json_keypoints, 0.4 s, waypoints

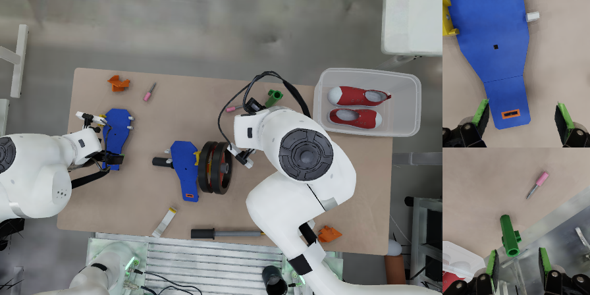R 579 -99 208, 34 0 -94, 54 82 19, 48. L 435 381 70, 3 -14 -99, -21 -97 13, 76. Camera 448 11 819, 5 0 -100, 8 -100 0
{"right": {"points": [537.6, -98.5, 321.1, 560.5, -127.0, 201.8, 597.4, -70.9, 215.1]}, "left": {"points": [431.4, 397.5, 188.3, 424.8, 334.0, 75.8, 444.6, 427.5, 63.2]}}

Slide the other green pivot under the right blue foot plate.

{"right": {"points": [625.8, -138.2, 265.4, 643.6, -181.3, 149.7, 666.0, -116.8, 149.3]}, "left": {"points": [449.6, 400.0, 179.6, 438.2, 352.1, 60.2, 438.7, 447.7, 60.1]}}
